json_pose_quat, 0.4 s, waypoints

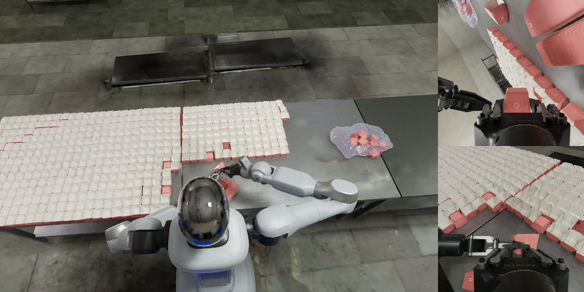R 406 -86 196, 43 58 -69, 73 -68 -12, 16. L 429 -71 145, 75 -62 -23, 16 51 -85, 46. Camera -186 -28 1428, 52 -4 -85, -7 -100 0
{"right": {"position": [0.406, -0.086, 0.196], "rotation": [0.206, -0.851, -0.345, -0.337], "gripper": 0.016}, "left": {"position": [0.429, -0.071, 0.145], "rotation": [0.398, -0.142, 0.773, -0.474], "gripper": 0.046}}

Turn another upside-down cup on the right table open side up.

{"right": {"position": [0.407, -0.086, 0.196], "rotation": [0.207, -0.851, -0.344, -0.338]}, "left": {"position": [0.428, -0.072, 0.143], "rotation": [0.553, 0.191, 0.765, -0.270], "gripper": 0.044}}
